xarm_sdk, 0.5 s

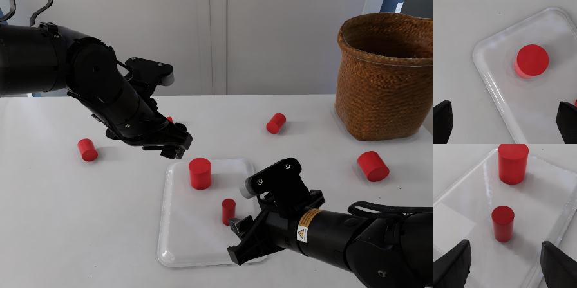R 284 -63 84, 62 50 -60, 62 -79 -1, 58. L 377 91 152, 45 -18 -88, -41 -91 -2, 85. Camera -3 -26 472, 77 4 -64, 3 -100 -2
right.set_servo_cartesian([284.0, -63.1, 83.6, -178.7, -53.0, 37.0])
right.set_gripper_position(493)
left.set_servo_cartesian([377.0, 90.6, 152.1, -178.5, -28.7, -25.0])
left.set_gripper_position(724)

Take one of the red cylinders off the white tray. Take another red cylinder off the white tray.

right.set_servo_cartesian([288.0, -58.2, 88.2, -179.2, -54.2, 37.9])
right.set_gripper_position(490)
left.set_servo_cartesian([392.8, 59.1, 124.8, -179.6, -25.4, -26.6])
left.set_gripper_position(713)
